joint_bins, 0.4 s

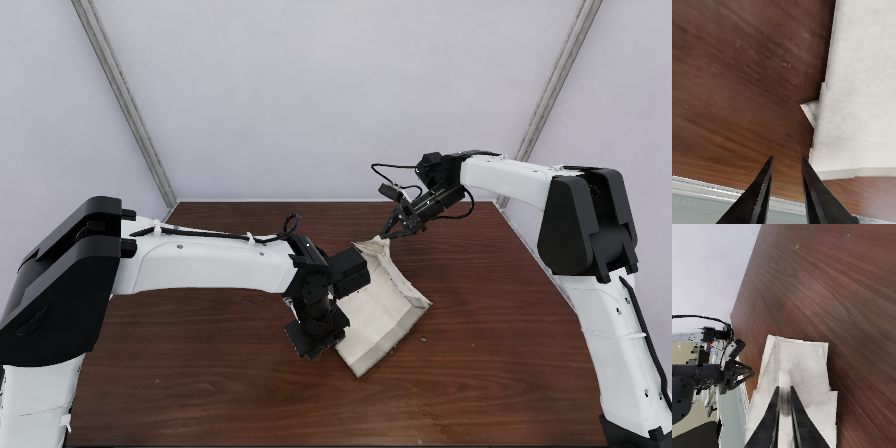R joints 19 136 121 -64 -53 -14, 423 -111 128, -16 78 -60, 55 -43 -71, 11. L joints -61 122 90 -53 5 -94, 192 30 34, -3 -11 -99, 55 -84 7, 29. Camera -79 6 575, 77 0 -63, 0 -100 0

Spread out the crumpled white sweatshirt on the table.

128 128 128 128 128 128 0 128 106 136 115 126 127 83
